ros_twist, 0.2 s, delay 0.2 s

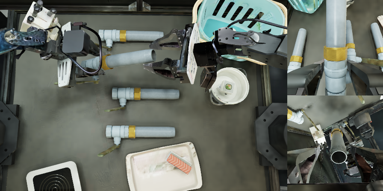R 189 -30 217, 0 87 -49, -89 22 39, 59. L 189 99 152, -1 -74 -68, -100 0 1, 37. Camera 15 -5 734, 15 -2 -99, 1 -100 2

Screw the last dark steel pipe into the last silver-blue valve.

right_twist: {linear: {x: 0.008, y: 0.038, z: -0.016}, angular: {x: 0.00, y: 0.00, z: 0.00}}
right_gripper: {position: 0.059}
left_twist: {linear: {x: 0.000, y: 0.000, z: 0.000}, angular: {x: 0.00, y: 0.00, z: 0.00}}
left_gripper: {position: 0.000}
